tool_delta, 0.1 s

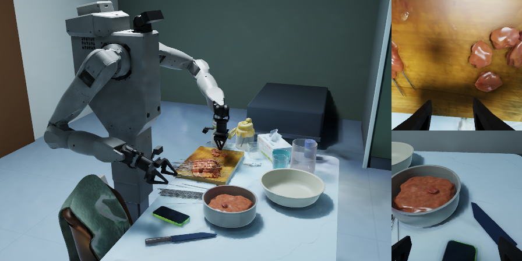R -105 726 1424, 88 34 -34, -36 -2 -93, 89. L 139 814 1966, -1 100 -4, 29 4 96, 44. Camera 915, 0 34 94, 100 0 0

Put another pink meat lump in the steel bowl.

R497499500500500500500 L524537522496501506501
